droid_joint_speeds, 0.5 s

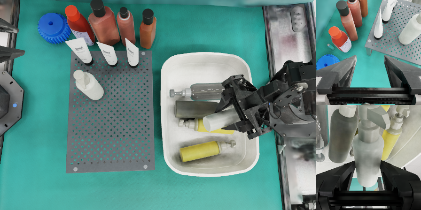R joints 1 -28 54 -158 -45 -30, -57 -212 130, -26 35 -90, -93 -34 14, 41. L joints 22 -58 47 -1 54 1, 80 261 278, 26 -68 -68, -93 -36 0, 46. Camera -127 -8 691, 18 -5 -98, 0 -100 5

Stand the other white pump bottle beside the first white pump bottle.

[-0.05, 0.01, -0.04, 0.22, 0.16, 0.48, 1.00, 0.00, 0.00, 0.00, 0.00, 0.00, 0.00, 0.29]
